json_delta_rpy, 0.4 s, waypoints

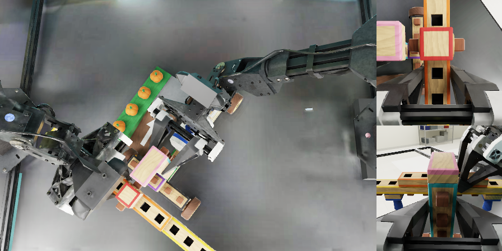R -85 58 179, -81 59 0, 59 81 -1, 31. L -128 132 176, -30 -40 -87, -81 59 1, 31. Camera -167 -22 774, 25 5 -97, 3 -100 -4

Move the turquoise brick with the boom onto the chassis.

{"right": {"position": {"x": 0.5, "y": -0.1, "z": 0.1}, "rotation": {"roll": -0.2, "pitch": -0.1, "yaw": 0.4}, "grip": 0.00}, "left": {"position": {"x": 0.0, "y": -0.9, "z": -1.6}, "rotation": {"roll": -0.3, "pitch": 0.0, "yaw": -0.3}, "grip": 0.00}}
